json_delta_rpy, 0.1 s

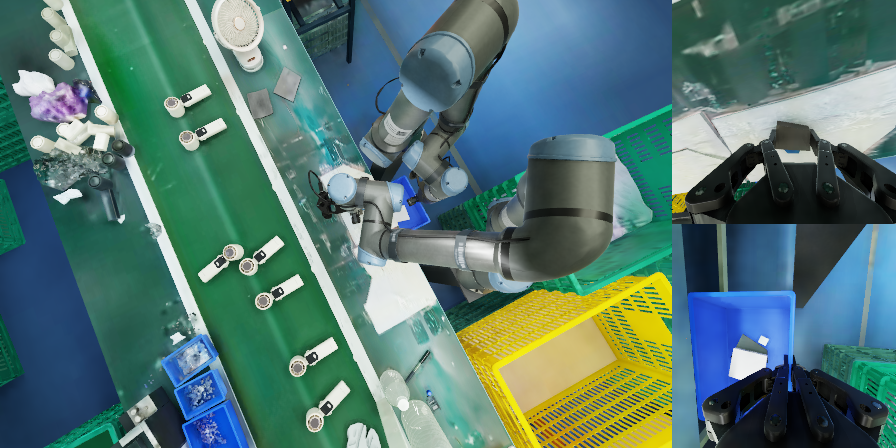R 46 -44 -62, 7 -10 -99, -100 -1 -7, 4. L 280 -104 21, -17 5 -98, -25 -97 0, 53. Camera 434 58 1071, -6 -13 -99, -90 44 0

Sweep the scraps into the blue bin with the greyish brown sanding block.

{"right": {"grip": 0.00}, "left": {"position": {"x": -4.6, "y": 1.5, "z": -0.2}, "grip": 0.15}}
